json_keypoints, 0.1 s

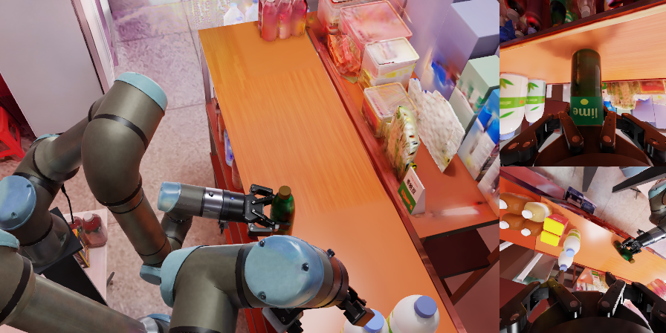R 381 -365 805, 49 2 -87, 0 100 2, 88. L 532 -84 497, 75 -62 -22, 64 77 0, 64. Camera 79 -512 1539, 37 47 -80, 79 -62 0
{"right": {"points": [322.8, -366.6, 909.8, 381.6, -418.5, 804.2, 381.1, -311.0, 805.8]}, "left": {"points": [441.9, -9.5, 523.8, 558.8, -52.1, 497.4, 505.1, -116.6, 497.4]}}

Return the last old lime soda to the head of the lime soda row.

{"left": {"points": [441.7, -9.5, 534.3, 545.8, -67.4, 507.9, 517.7, -101.3, 507.9]}}
